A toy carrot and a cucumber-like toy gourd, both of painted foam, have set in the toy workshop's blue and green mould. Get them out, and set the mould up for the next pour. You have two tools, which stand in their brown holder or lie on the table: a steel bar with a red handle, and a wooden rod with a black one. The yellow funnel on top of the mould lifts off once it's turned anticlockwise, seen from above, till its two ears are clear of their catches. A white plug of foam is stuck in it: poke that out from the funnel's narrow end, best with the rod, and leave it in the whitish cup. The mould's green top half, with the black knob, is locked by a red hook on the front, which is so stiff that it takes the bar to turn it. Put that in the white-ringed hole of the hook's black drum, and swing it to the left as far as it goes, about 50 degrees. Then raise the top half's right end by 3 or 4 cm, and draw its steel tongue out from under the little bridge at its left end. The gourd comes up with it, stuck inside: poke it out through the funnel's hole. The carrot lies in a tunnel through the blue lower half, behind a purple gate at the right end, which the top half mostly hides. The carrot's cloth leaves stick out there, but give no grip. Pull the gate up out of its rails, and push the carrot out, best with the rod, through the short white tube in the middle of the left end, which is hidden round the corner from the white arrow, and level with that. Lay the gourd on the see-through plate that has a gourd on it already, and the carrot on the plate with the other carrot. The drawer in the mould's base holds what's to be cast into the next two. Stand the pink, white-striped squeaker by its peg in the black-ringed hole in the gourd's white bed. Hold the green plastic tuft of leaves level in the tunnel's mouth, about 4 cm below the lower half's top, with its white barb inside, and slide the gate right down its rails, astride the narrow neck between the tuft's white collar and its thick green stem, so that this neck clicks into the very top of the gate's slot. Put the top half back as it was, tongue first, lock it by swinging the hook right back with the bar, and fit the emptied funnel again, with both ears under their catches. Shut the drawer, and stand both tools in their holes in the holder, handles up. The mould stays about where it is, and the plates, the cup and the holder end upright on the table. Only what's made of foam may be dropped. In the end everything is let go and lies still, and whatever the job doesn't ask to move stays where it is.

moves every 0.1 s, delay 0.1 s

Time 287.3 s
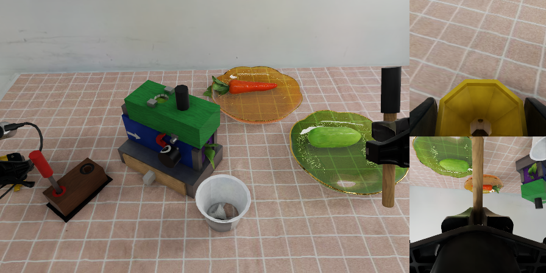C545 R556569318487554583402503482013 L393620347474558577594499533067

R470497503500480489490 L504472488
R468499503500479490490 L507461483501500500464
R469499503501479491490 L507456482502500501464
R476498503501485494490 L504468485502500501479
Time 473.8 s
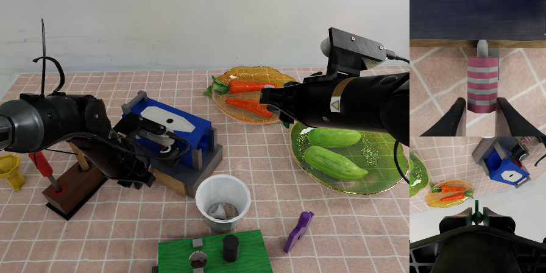C545 R527576340465559573408465484016 L462623338512597520587499450019

L495506490
L492505484
L492507479498497501490
L491508474497495501490
L495511472497491501490
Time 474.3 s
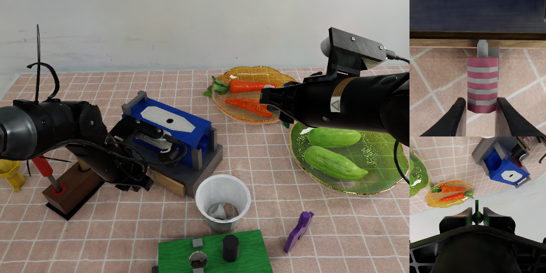C545 R527576340465559573408465484016 L461623336513596523587500451019

L497514471496489502490
L499518473495490503490
L500521473494492503490
L498521474493496503490
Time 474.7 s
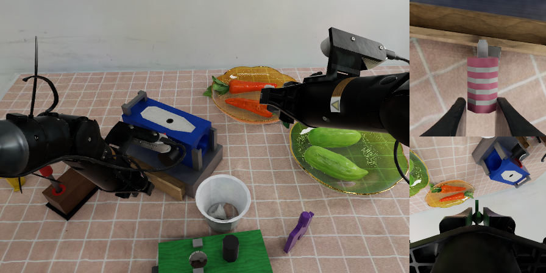C545 R527576340465559573408465484016 L461624334511595528593500463019

L498523476492499503490
L498525477492501503490
L497527476491502504490
L497530475490502504490
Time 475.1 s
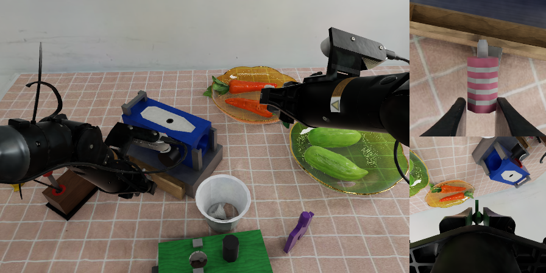C545 R527576340465559573408465484016 L461624334511594532594500467019

L496532474489502504490
L495534472488502505490
L494534470487502505490
L493534468486501505490
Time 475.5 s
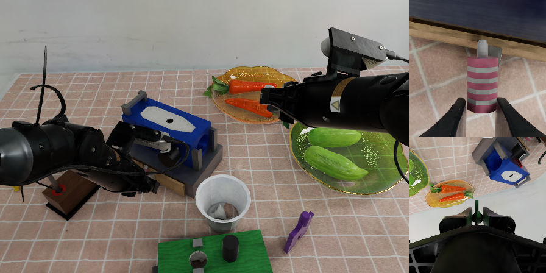C545 R527576340465559573408465484016 L462624336512593535594500466019

L492534466485502505490
L491533466485501506490
L491533466485501506490
L491533466484501506490
